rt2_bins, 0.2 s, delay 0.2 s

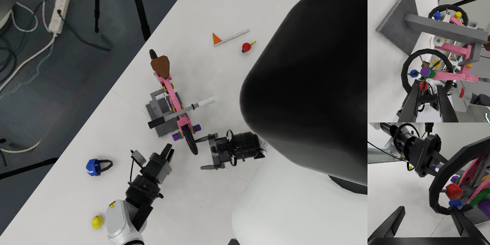R 148 54 81, 68 68 -26, 72 -69 6, 86. L 243 105 131, 16 -95 -27, 32 -21 92, 31. Camera 187 109 928, 9 -13 -99, -82 -57 0

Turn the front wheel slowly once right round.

0 131 134 129 130 129 127 1 128 128 128 128 128 128 161
